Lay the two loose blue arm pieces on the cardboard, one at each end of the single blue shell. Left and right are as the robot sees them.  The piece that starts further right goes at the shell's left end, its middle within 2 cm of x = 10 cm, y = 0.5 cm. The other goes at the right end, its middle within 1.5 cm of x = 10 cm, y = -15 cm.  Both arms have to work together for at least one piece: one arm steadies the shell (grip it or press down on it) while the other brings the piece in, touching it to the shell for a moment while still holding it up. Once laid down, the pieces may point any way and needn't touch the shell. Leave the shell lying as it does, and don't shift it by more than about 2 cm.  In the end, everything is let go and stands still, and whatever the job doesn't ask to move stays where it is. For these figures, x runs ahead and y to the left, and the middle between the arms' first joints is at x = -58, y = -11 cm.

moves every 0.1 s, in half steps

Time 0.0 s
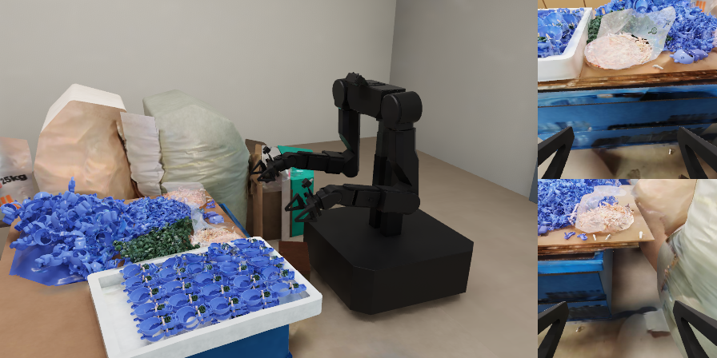C520 R482680754412535468466502594099e591679805 L519679649411534470468500595099e636678678

R486500486503494497460 L483500506501504496460
R474498473504490495460 L463494518500508494460
R445494448507480492460 L436488523501510492460
R430492431510472489468 L418488531502512490468
R414492421513470488484 L412490536502514490484
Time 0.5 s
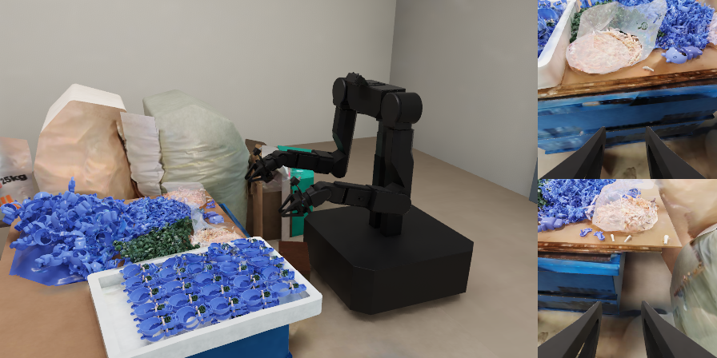C520 R473680742422545456451501587034e575677803 L508679652412542477475501597035e625678674

R412500420516470485500 L415496539502514488495
R412506416517468483500 L417496535501514485500
R412508420515468482500 L416496537501514485500
R409514428515472482500 L414492536502514488500
R408524432514478484500 L415496539503514486500
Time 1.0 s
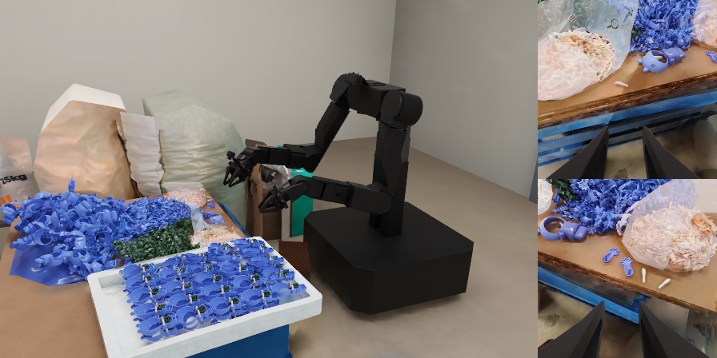C520 R452679720444560443428499570031e542666794 L489679659416553487486501599032e604675671

R420534445510490489500 L418496538503514486500
R436538455505498491500 L417496540503514486500
R465538468505500493500 L421498539503514486500
R486534469502498494500 L426498539502514488500
R498516478 L446498529502510490500
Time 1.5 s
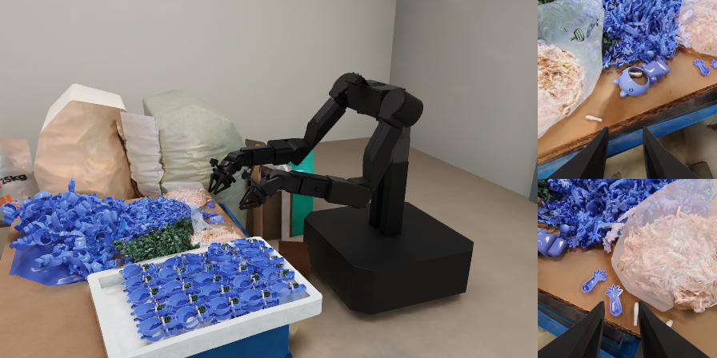C520 R439684714448564443427500568031e527655787 L471678665422562497497501600032e586668668

R500506489 L464500523503506492500e461474485
R500496489 L481500516e481484487
R500494489 L493498508
R500494489 L497494503
R500496487 L496492500
R502496490 L496492500
R502496488 L496492500
R502496488 L497492501
R502496488 L496492500
R502496488 L496492500
R502496488 L496492499
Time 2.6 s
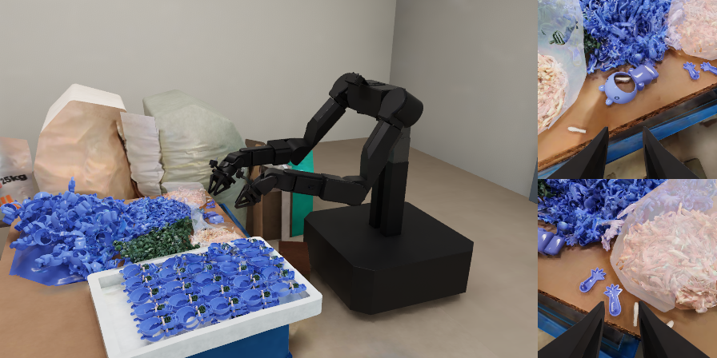C520 R439685714448564444427500568031e527655787 L468679669423564501499498600032e581665668

R502496490 L496492499
R500496494 L498492499
L497492501
L496492500
L496492500
R500510496499498502500e499498497 L496492500
R500536489497492508500e497498497 L498492499
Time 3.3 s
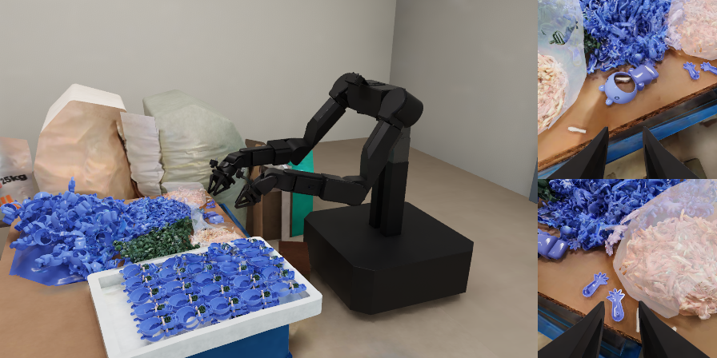C520 R438685712447561441425498566031e526654786 L468679669423564500499498600032e581665668

R505562487495488509500e497498497 L498492499
R511566493497492503500e499500497 L498494499
R510544502e500500500 L497494501
R506516502 L498494499
R504506501 L498494499
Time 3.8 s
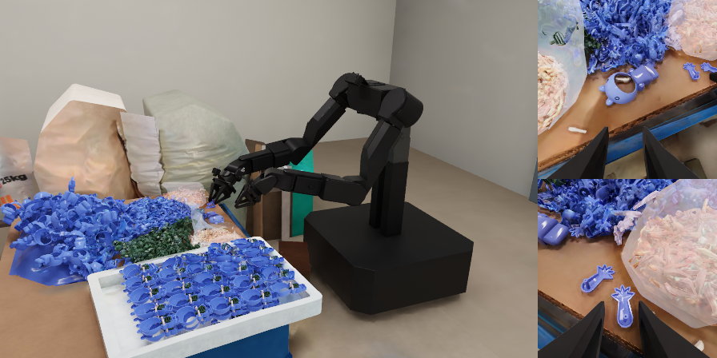C520 R439693710447558437422497562031e526654786 L468679669423564500499498600032e581665668

R503504503 L497494501
R503506503 L497494501
R501504503 L497494501
R500504504 L498496499
R503506503
R502506505
R503506503
R501504503
R500504504
R503506503
R502506505
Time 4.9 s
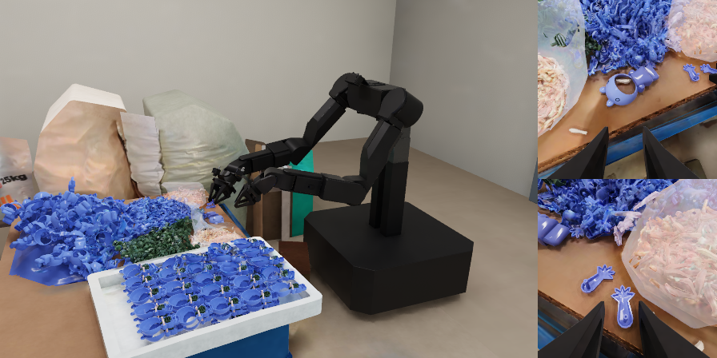C520 R439693710447558437422497562031e526654786 L467678669423564500499499600032e581665667

R503506503501500498477
R500504504501500498477
R500504504501500498489
R500504504501500498493
R500504504499500497493
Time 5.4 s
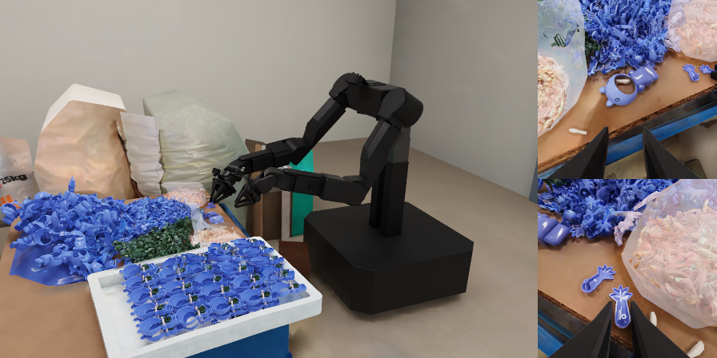C520 R439693710448558437422497562017e526654786 L467678669423564500499499600032e581665667

R500504504499500497493
R507488505
R512472502
R509452493499510504490
R506448485497518503490
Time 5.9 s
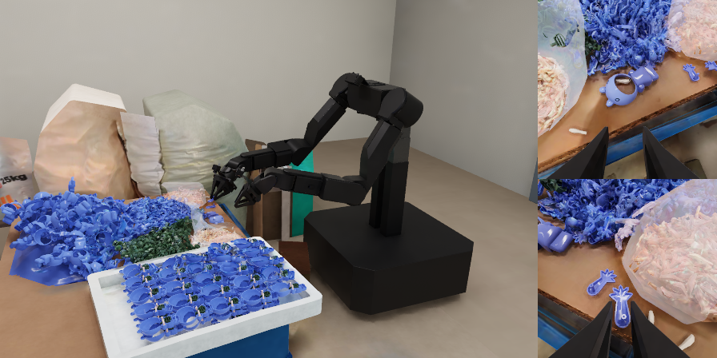C520 R440689710447560440424496564017e527655786 L467678669423564500499499600032e581665667

R511462459493526502490
R511478447493536502490
R520494441492536497490
R520504446493536495490
R512506455496538494490
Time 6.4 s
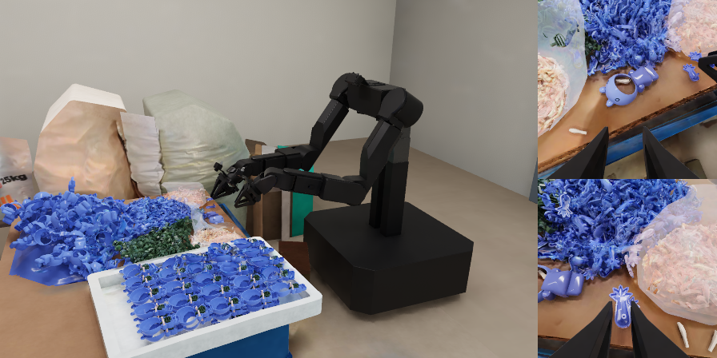C520 R441683698429557458447497585017e534659769 L467678669423564500499499600032e581665667

R510510455498538493490
R508528462498528495490e496476443
R503538469497518497490e486474463
R504548495507506494490
R509552510506502489490
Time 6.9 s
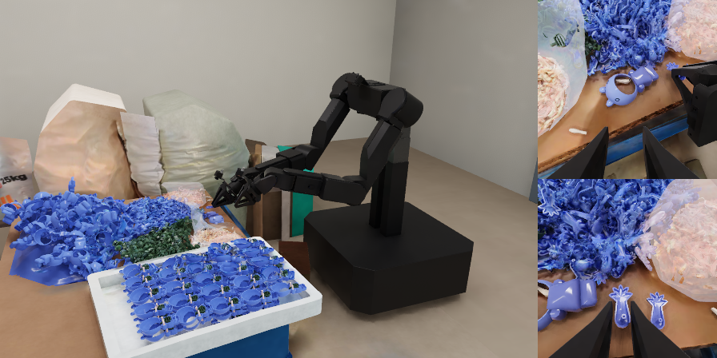C520 R443689691423559475468499595017e535655756 L467678669423564500499499600032e581665667

R509532510503502491490
R508522507502502490490
R507514505501500492490e487496512
R505512504500500494490e486494514
R500508506
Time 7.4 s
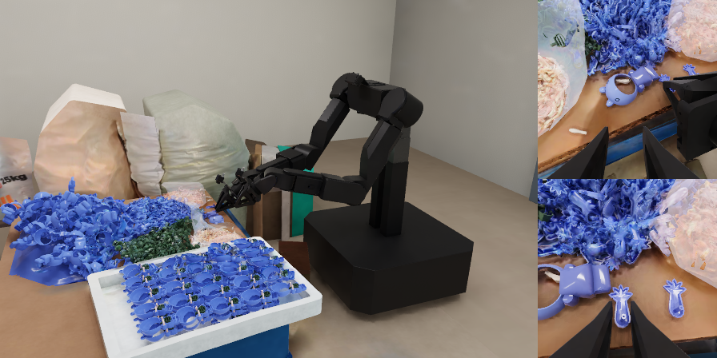C520 R446692688427563473466501594017e534654756 L467678669423564500499499600032e581665667

R493512525503504497490
R490510526
R492508523
R492508523
R492508523
R492508523
R492508523
R492508521
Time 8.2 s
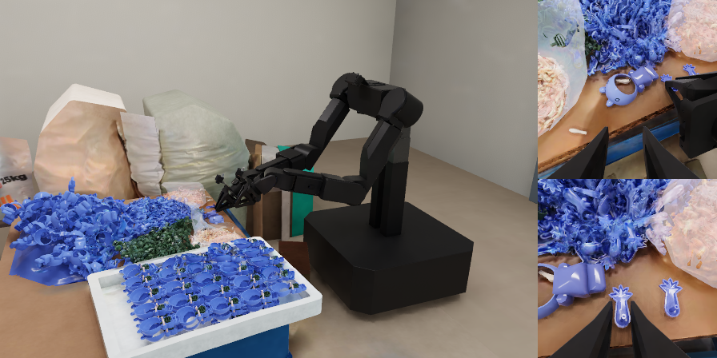C520 R446692689427564474467500594016e533654756 L467678669423564500499499600032e581665667

R494506515
R498504506
hold
R501504503
R501506503
R499504502
hold
R501506503
R501506503
R501504503
R501504503
R499504502
hold
R501504503
R501506503
R501504503
R499504502500500500516
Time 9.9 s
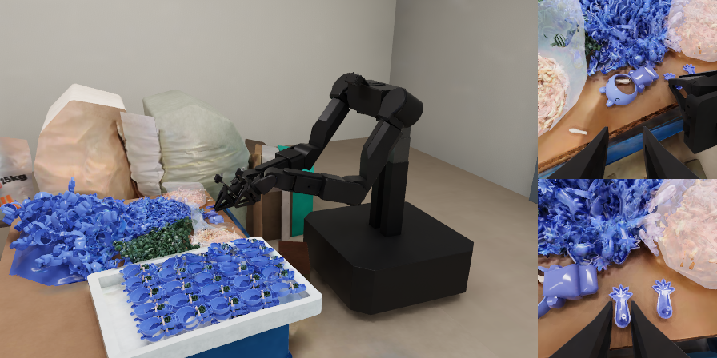C520 R445692690427564475468500595016e533654757 L467678669423564500499499600032e581665667

R499504502500500500516
R499504502500500500513
hold
R504500495
R504502495
R502500494
R500496494
R498494493499500504500
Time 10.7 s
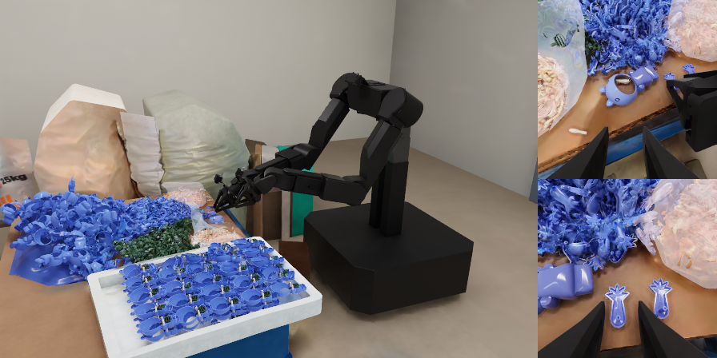C520 R445693691427564476468500595031e533654757 L467678669423564500499499600032e581665667

R496490492497498509500
R495488492496498511500
R489462500496500511500 L486502514500500504500
R488444508496500511500e488500527 L472504528500500506500
R480436542496498511500e483508558 L454516555499502508500e465486519
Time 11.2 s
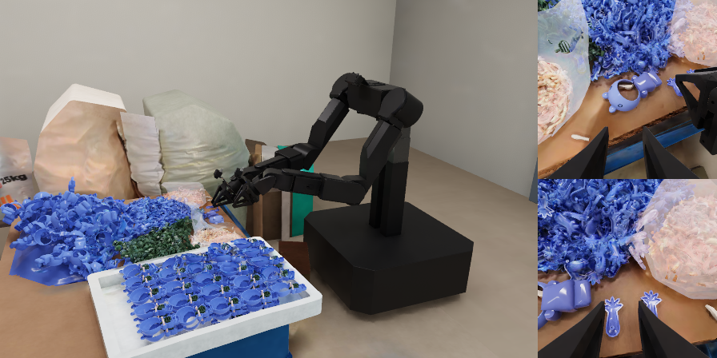C520 R442687693423559474469501595031e532654761 L464678669420560498497500600032e579663668

R474444569502492507500 L437522579501502513500e453480529
R472460592 L428530601502506511500
R476472593497498501500 L424534602505504510500
R484476573 L432538579
R483476562497498501500 L442544564500502494500
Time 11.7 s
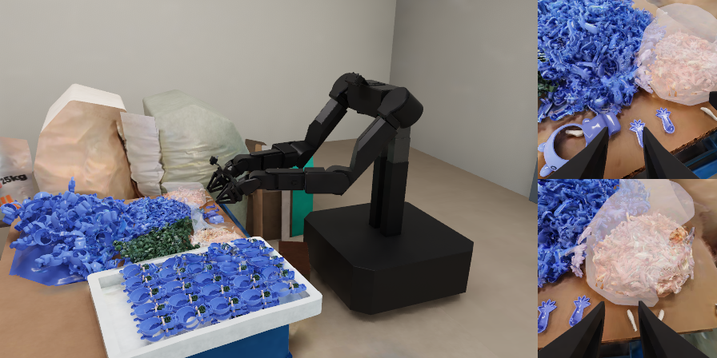C520 R435680715424559473466498594031e529656779 L446681686413549499498499600032e565656676

R491480537 L461536543500502494500
R493484525 L479532535501502492500e462462509
R500492504 L493524525e482480502
R505496498 L500514517497504497500
R506498496 L503506510
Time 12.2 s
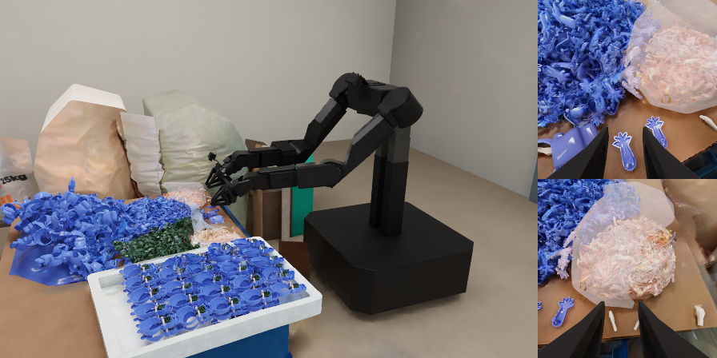C520 R434678720424559473465498594031e528656784 L441685690415552499499500600032e558649677

R504498495 L501504509
R503498497 L501504513
R503498497 L501504513
R503498497 L502504511
R503498497 L502504511
R503498497 L502504511
R504498495 L501504513
R502496494 L501506513
R502498494 L501506509
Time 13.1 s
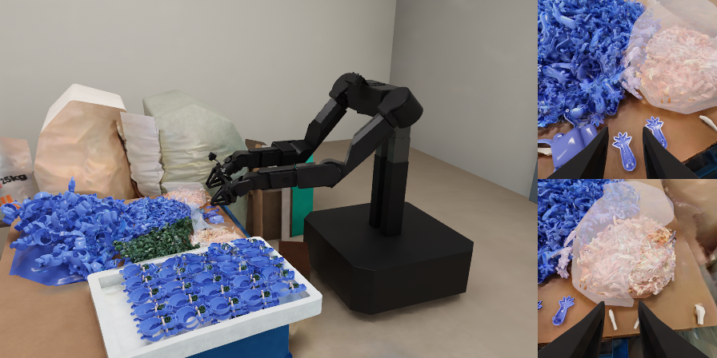C520 R434678720424559473465499594031e528656784 L441685690414552499499500600032e558649677

R502498494 L501506509
R502498494 L503506510
R502498494 L509522510501502492500e500502504
R502498494 L523552508501504479500e499500502
L528564506501504475500e500500500
L518542504501502485500e499500502
L504514506
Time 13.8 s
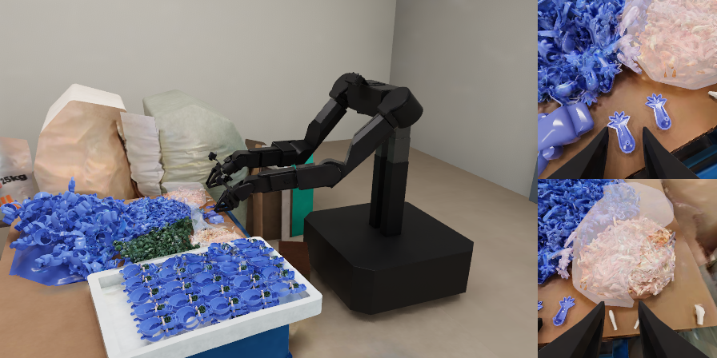C520 R434678720424559473465499594031e528656784 L445693691421561501501500600032e558649677

L502504507
L502504507
L501504509
L501504509
L501504509
L501504509
L501504509
L500504504
hold
L502504501
L502504501
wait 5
L502504501
L502504501501500498477
L503504499501500498477
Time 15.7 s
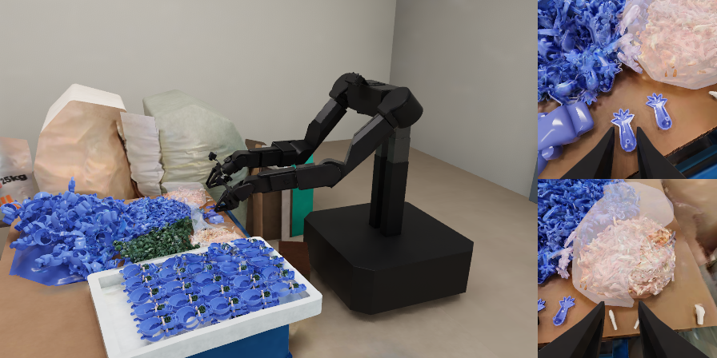C520 R434678720424559473465499594031e528656784 L445693691421561501501499600020e558649677

L502502501500500500489
L502502501500500500494
L502502501500500500494
L502502501500500500494
L501482503
L501460503
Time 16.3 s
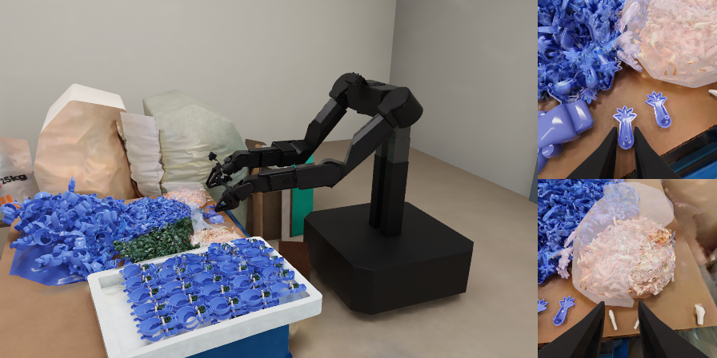C520 R434678720424559473465499594031e528656784 L445693691422563501501499600016e558649677

L510444478
L517436453
L531460405499496504490
L538484382e546512417
R504504482499504502500 L542494381500496500490e546508417
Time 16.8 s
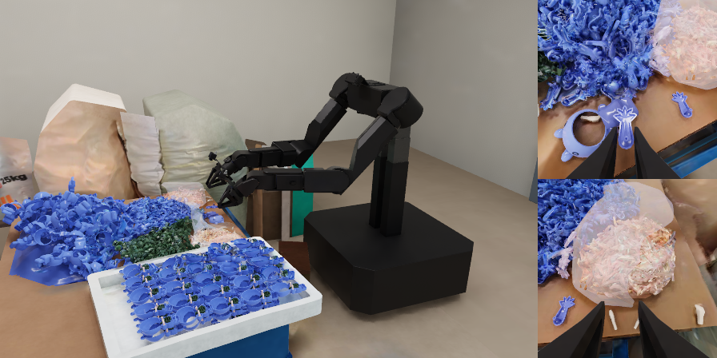C520 R434678720423558473466499594031e529656782 L451684676423564502500497600016e565653666

R509506463499508504500 L543498384492498497490
R523514425498510506500 L537502405
R530524402498510506500 L535510413
R524534402499506504500 L524526441
R512540415502504501500 L514538467
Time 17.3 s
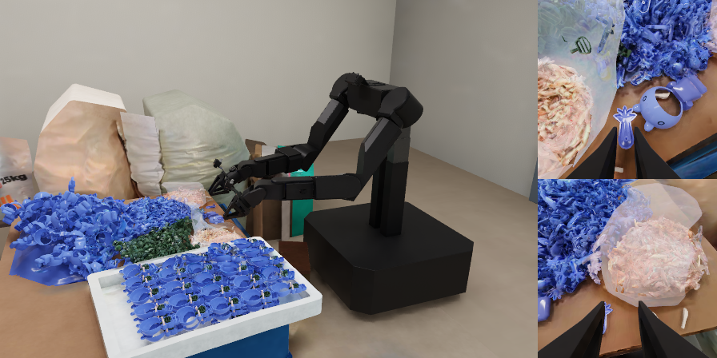C520 R438682705417552479476501597031e532657769 L458686655422563500500500600016e573653653

R498528448 L508538496
R493520467 L509540499
R494512487 L508530501
R498508493 L507526505
R499500491e485486501 L504520506
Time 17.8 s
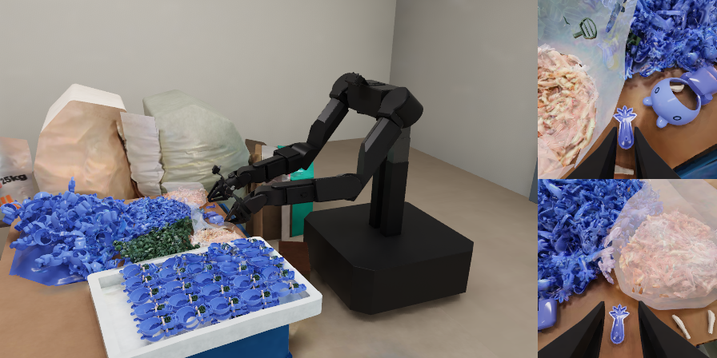C520 R437686700417553481478501598031e531654762 L458691653423563499499499600016e573653653

R500498489e482484502 L504520506
R495490492507496505500 L504514508
R489492507505500504500 L503508510
R490496509 L503506510
R490498509 L503506510
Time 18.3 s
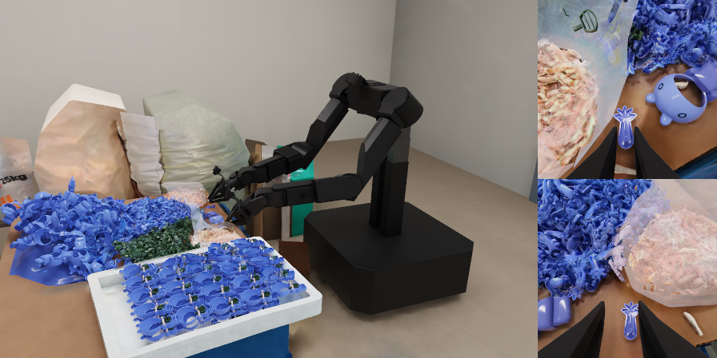C520 R438685697418553479477502597031e530653762 L459692653423564499498499600016e573653653

R491498507 L501506509
R491498507 L502506511
R491498507 L501504509
R491498507 L501504509
R493498506 L501504509
R497498501 L501504509
L501504509
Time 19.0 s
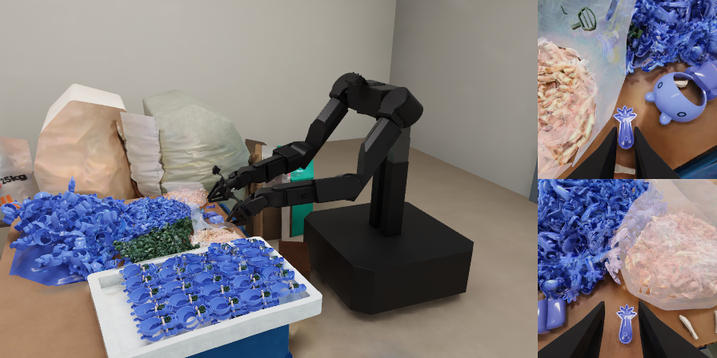C520 R437685698417552480477500597031e529652762 L459693653423564499499499600016e573653653

L502502507
L500500504
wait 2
R505518504501500492500e500500500
R519552511505502476500e500500500
R522562515507502475500e500500500
